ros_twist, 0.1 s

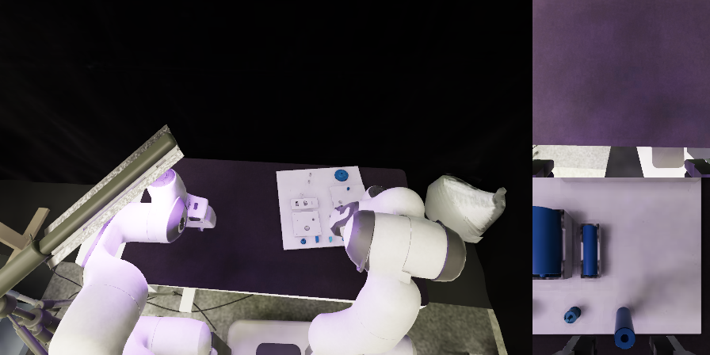R 419 -367 79, 0 -1 -100, 8 -100 0, 33. L 328 243 305, 0 1 -100, -5 -100 -1, 78. Camera -102 -42 1215, 56 3 -83, 2 -100 -3

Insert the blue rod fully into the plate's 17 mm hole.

right_twist: {linear: {x: 0.005, y: -0.003, z: -0.011}, angular: {x: 0.00, y: 0.00, z: 0.00}}
right_gripper: {position: 0.034}
left_twist: {linear: {x: 0.000, y: 0.000, z: 0.000}, angular: {x: 0.00, y: 0.00, z: 0.00}}
left_gripper: {position: 0.078}
